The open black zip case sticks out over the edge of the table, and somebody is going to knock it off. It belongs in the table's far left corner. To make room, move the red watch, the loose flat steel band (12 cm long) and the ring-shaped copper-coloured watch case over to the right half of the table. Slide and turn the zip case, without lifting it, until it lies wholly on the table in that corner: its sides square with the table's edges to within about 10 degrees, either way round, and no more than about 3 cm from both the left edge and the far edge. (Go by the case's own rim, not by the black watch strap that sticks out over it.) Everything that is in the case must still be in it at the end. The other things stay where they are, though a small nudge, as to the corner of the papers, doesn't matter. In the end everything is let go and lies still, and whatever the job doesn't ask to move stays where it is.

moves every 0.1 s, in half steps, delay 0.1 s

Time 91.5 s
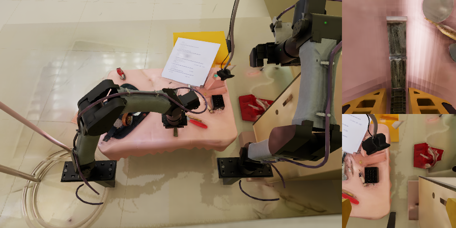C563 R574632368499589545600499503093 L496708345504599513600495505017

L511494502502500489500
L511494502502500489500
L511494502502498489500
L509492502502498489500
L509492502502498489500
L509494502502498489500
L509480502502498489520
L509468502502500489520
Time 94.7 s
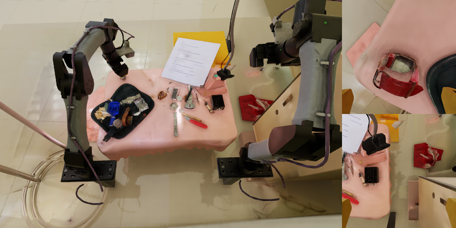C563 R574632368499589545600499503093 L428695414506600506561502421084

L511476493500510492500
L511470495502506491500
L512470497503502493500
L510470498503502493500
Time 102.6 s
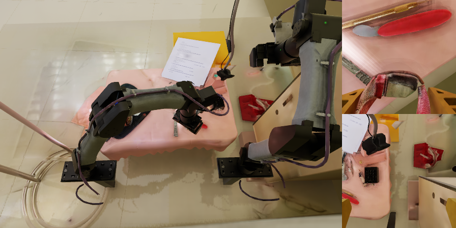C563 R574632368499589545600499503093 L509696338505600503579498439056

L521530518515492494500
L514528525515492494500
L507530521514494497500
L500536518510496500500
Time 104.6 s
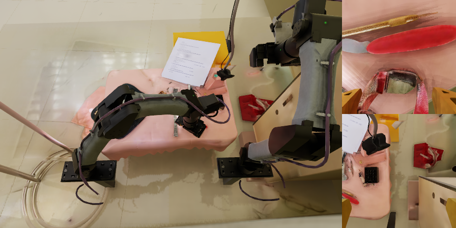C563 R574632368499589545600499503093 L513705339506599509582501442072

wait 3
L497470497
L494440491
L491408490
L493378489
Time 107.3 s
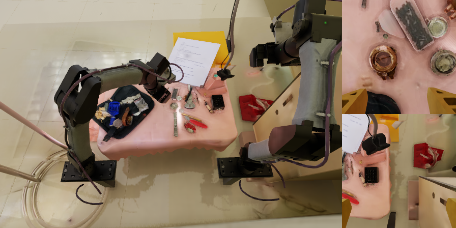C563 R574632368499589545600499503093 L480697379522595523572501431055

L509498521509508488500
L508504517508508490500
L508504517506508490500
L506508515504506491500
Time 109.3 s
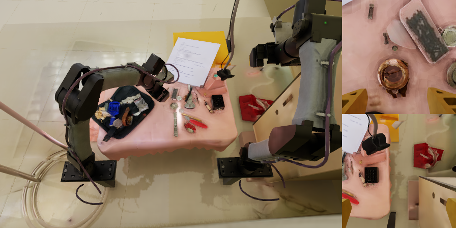C563 R574632368499589545600499503093 L480701383528592526569500428055

L500496502
L500496502
L500496502
L500496502
L500496502
L500496502
L500496502
L500496502
L500496502
L500496502
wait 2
L504508509502506500500
L508516515502510500500
L508518517502510500500
L511526514500510498500
L511528510500508498500
L512528507500508498500
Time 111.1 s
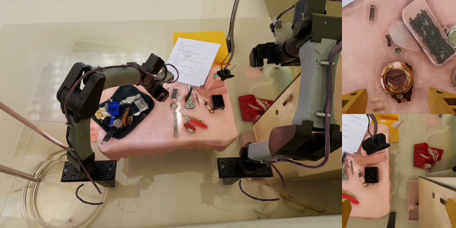C563 R574632368499589545600499503093 L480703385528592525567500426055

L512526507501508498500
L510522508501506498500
L510522506
L507526504
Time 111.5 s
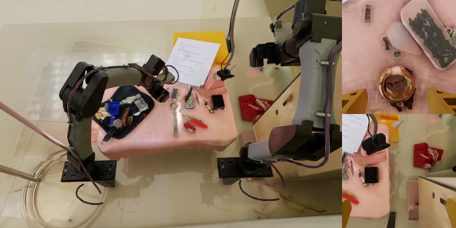C563 R574632368499589545600499503093 L481705386529592525565500424055

L506530501
L504528499
L501524498
L501522496498502500495
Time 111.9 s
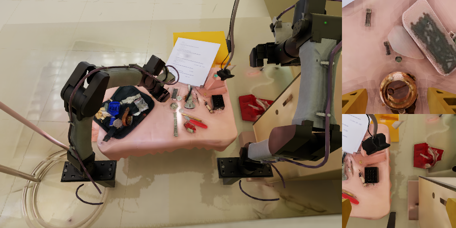C563 R574632368499589545600499503093 L481706387530592526565500424055

L501522494496502501495
L501522494496502501494
L500520492496502501494
L499514494498502500494
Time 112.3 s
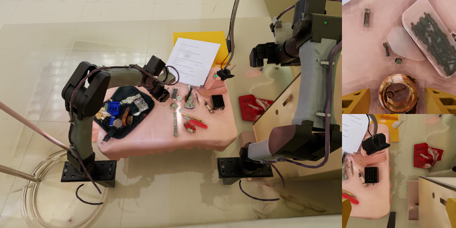C563 R574632368499589545600499503093 L482707387530592526565500424048

L499508494498502500494
L497506495498502500494
L497506495499500502494
L497506495499500502494
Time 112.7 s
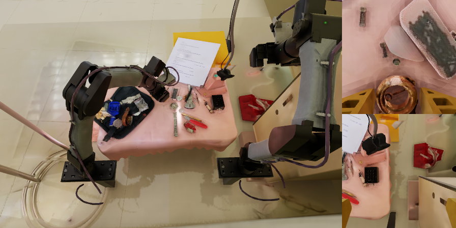C563 R574632368499589545600499503093 L482708386531592525564500423040

L495506495499500502494
L495506495499500502494
L495506495499500502494
L495506495499500502495
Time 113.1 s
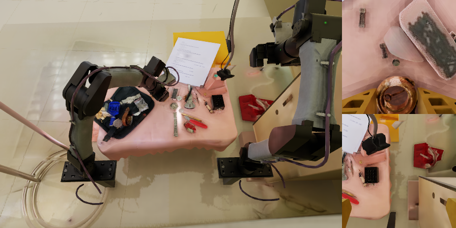C563 R574632368499589545600499503093 L482708387531591525564499423034

L495506495499500502495
L495506495499500502507
L495506495
L495506495
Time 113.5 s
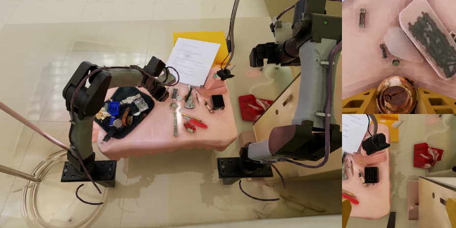C563 R574632368499589545600499503093 L482708387531591525564499423034

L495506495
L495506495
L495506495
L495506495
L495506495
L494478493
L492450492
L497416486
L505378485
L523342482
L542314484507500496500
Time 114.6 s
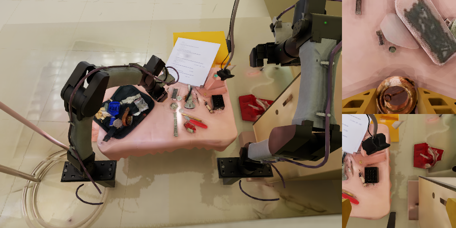C563 R574632368499589545600499503093 L481704384528594521564498423034

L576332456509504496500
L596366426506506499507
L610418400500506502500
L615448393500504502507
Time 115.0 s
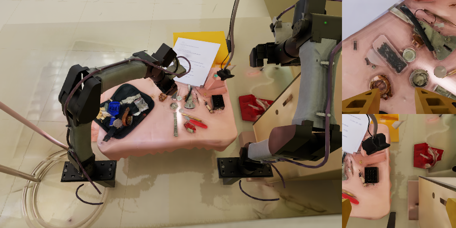C563 R574632368499589545600499503093 L495686378533592522558499419030

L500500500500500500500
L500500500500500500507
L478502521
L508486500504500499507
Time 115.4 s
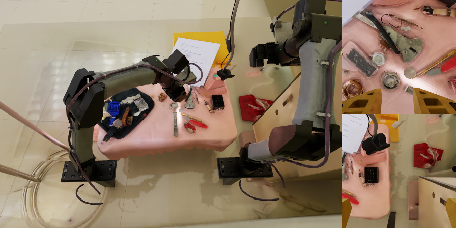C563 R574632368499589545600499503093 L502685370533592519555498416027

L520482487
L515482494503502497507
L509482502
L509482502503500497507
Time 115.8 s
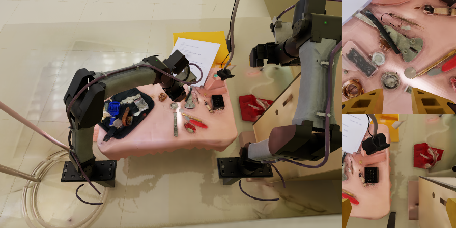C563 R574632368499589545600499503093 L502685370533593519555498416023

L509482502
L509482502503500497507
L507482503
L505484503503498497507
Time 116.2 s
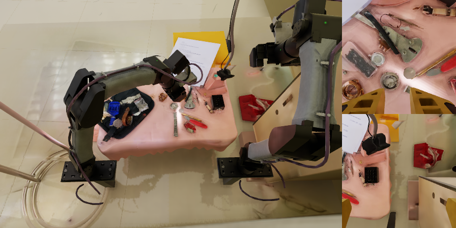C563 R574632368499589545600499503093 L502685370533592519554498416020

L503488503
L500490502502498500507
L499492502
L499494502502498500507
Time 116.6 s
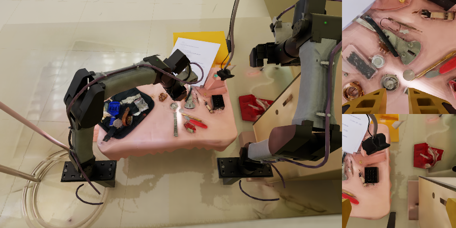C563 R574632368499589545600499503093 L503684370534592519554498416017

L496496501
L498496499500500500507
L498496499
L498496499500500500507
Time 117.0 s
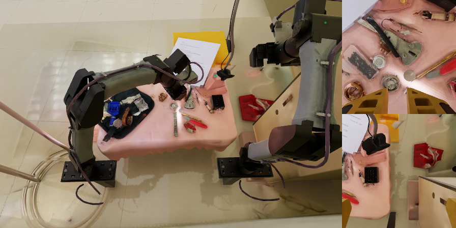C563 R574632368499589545600499503093 L503683370534592520554498416014

L498496499
L498498499500500500507
hold
L498496499500500500507
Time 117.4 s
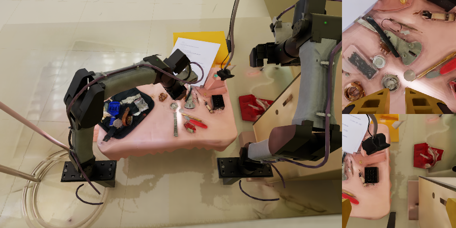C563 R574632368499589545600499503093 L503683370534592520554498416011

hold
L498498499500500500507
hold
L500496500500500500507
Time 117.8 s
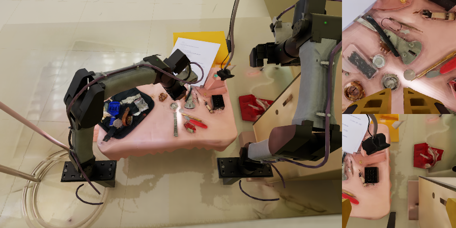C563 R574632368499589545600499503093 L503683370534592520554498416007

hold
L500498500500500500507
hold
L500498502500500500507
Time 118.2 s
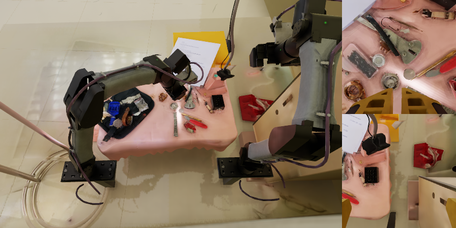C563 R574632368499589545600499503093 L502683370533592520555498416004

hold
L502498501502500500507
hold
L502498501502500500507
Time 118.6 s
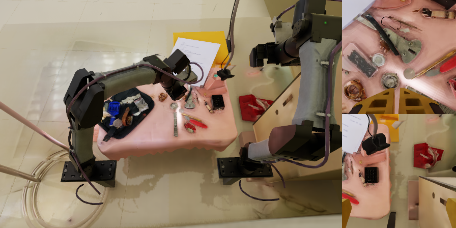C563 R574632368499589545600499503093 L502683370533592520555498416001

hold
L502498501
L479506515502496500540
L454516531502492500540
L432528542502490500526
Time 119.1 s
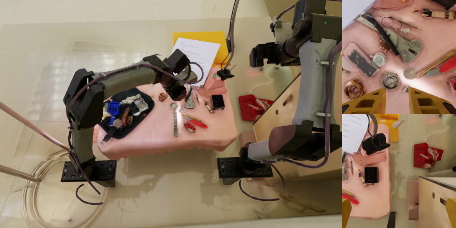C563 R574632368499589545600499503093 L502683370533592520555498416029

L437532539500490502505
L439544539502492501519
L450544534502496501516
L449548528502498501508
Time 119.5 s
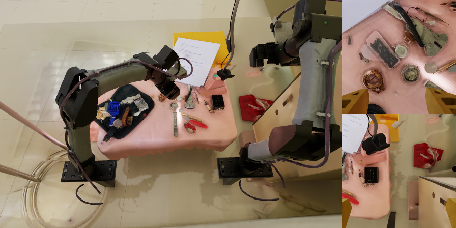C563 R574632368499589545600499503093 L493684376531592523561499421052

L452542532502496500500
L465532525
L480534513
L493536506
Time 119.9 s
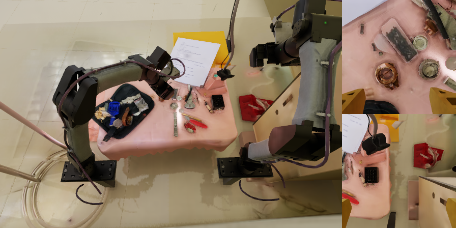C563 R574632368499589545600499503093 L486690380529592525564500423060

L494540501
L494540501
L492542502
L492546500
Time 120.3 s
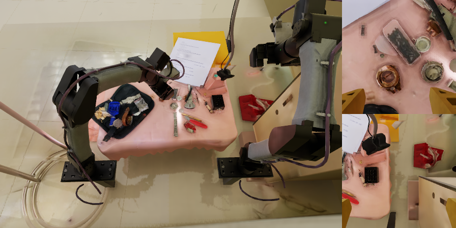C563 R574632368499589545600499503093 L486691381530592526564501423060

L490550500
L489550498
L489546498
L489544498496504501500
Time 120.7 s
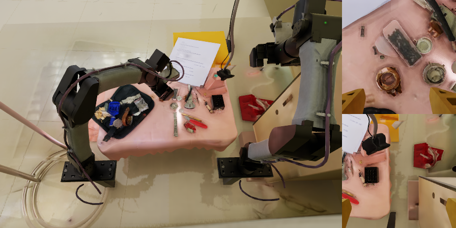C563 R574632368499589545600499503093 L486692381531591527564501423060

L489542498495504503500
L489542496495504503500
L489542496495502503500
L490540494495502503500
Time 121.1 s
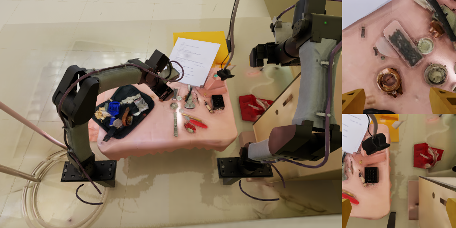C563 R574632368499589545600499503093 L485693381531591528563502423060

L495534495494502501500
L499524496
L501512498
L501504498
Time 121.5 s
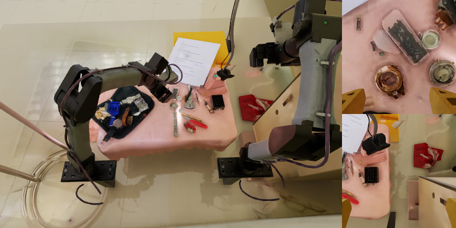C563 R574632368499589545600499503093 L484698381530592526563501422060

hold
hold
hold
hold
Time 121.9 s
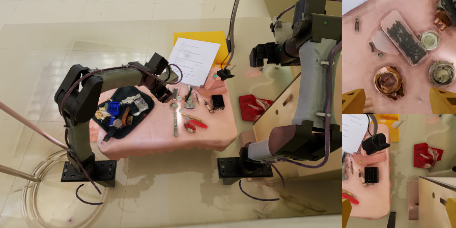C563 R574632368499589545600499503093 L485698381531592525563500422060

L495510503497488503500
L492520510497474503500
L491528514495464503500
L488528521497456503500
L490524521500464502500
L492520520504474501500
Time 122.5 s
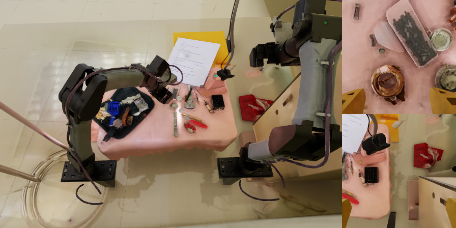C563 R574632368499589545600499503093 L483703381527593524572497430060

L495516515504482501500
L494518512505486503500
L494516510505488503500
L494516510505490505500
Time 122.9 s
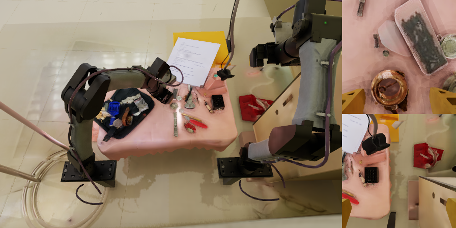C563 R574632368499589545600499503093 L484705382527593526576496435060

L494516510505492505500
L496516509505494505500
L494512508503494503500
L494506508503494503500
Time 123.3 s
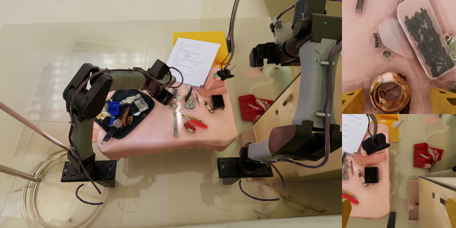C563 R574632368499589545600499503093 L483708383526593526576497436060

L493506506503494503495
L493506506503494505495
L493504506503494505494
L495504503501494506494
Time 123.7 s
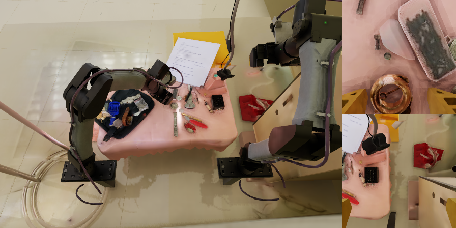C563 R574632368499589545600499503093 L483708383527592527577497436056

L494504501501494504494
L496504501500496502494
L496504499499498502494
L498504499499500502494
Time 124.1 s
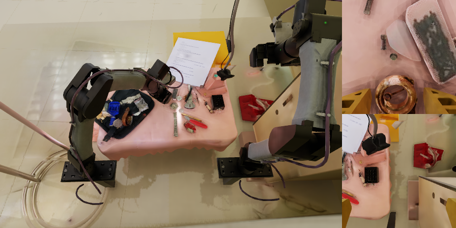C563 R574632368499589545600499503093 L483708384524592529579499438046

L499504496498500500494
L501502496498502500494
L499502496498502500494
L499502494498502500494
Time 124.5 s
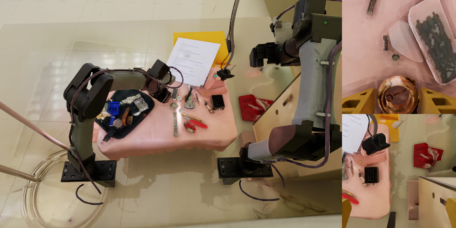C563 R574632368499589545600499503093 L482708385524592530579499439039

L499502494498502500494
L499502494498502500494
L497502497499500502494
L499504496499500502495
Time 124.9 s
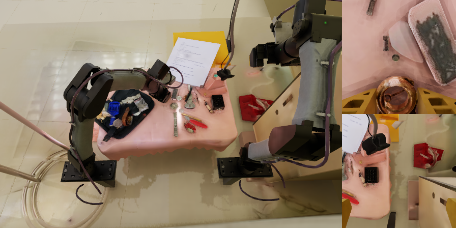C563 R574632368499589545600499503093 L483708385524592530579499439034

L499502496498500500507
L499502496
L499502496
L497502497
